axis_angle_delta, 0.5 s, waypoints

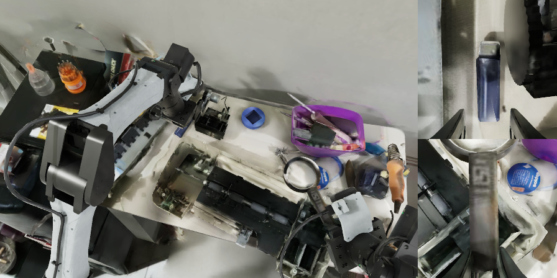R 260 -234 156, 51 32 -80, 61 -79 7, 20. L 473 156 56, 18 -7 -98, -25 -97 2, 35. Camera 57 -33 816, 44 12 -89, 25 -97 0

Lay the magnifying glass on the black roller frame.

right position: 0.7 5.2 -1.5; rotation: -0.09 0.16 0.98 22.2; gripper: 0.0
left position: -1.4 0.7 8.1; rotation: 0.89 0.45 0.00 1.0; gripper: 3.6
